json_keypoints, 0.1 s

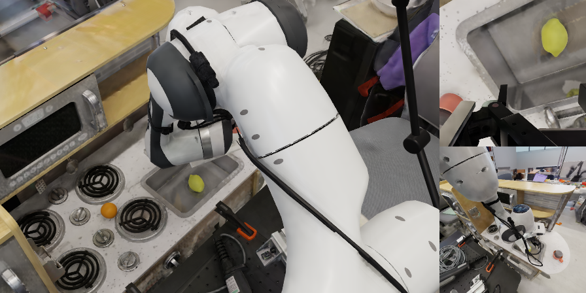R 567 -249 86, 18 -19 -97, 38 92 -11, 71. Camera -49 306 1073, 46 -46 -76, -71 -71 0
{"arm": {"points": [545.8, -225.6, 201.5, 549.8, -290.6, 90.8, 584.6, -206.7, 80.6]}}

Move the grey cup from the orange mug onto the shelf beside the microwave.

{"arm": {"points": [535.9, -263.4, 208.7, 537.8, -339.4, 104.1, 597.6, -264.3, 95.0]}}
